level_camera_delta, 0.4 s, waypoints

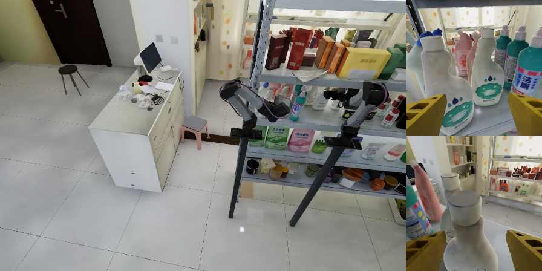R 910 862 1374, -32 14 94, 95 0 32, 70. L 488 853 1200, 39 9 92, 92 2 -39, 72. Camera 1031, 0 69 72, 100 0 0

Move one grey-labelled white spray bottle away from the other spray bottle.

R489496513499492500499 L500500500500500500501
